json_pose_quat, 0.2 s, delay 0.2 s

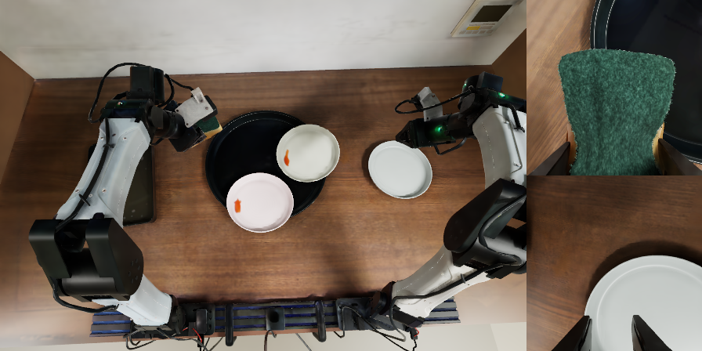R 419 -351 136, 32 30 -90, 21 -95 -24, 25. L 442 186 165, 38 -33 -86, -81 -56 -15, 50. Camera 70 27 794, 36 -1 -93, -3 -100 0
{"right": {"position": [0.419, -0.351, 0.136], "rotation": [0.140, -0.971, -0.084, -0.177], "gripper": 0.025}, "left": {"position": [0.442, 0.186, 0.165], "rotation": [0.053, 0.847, -0.464, 0.256], "gripper": 0.050}}

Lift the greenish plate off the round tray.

{"right": {"position": [0.419, -0.288, 0.154], "rotation": [0.120, -0.974, -0.058, -0.183], "gripper": 0.026}, "left": {"gripper": 0.040}}
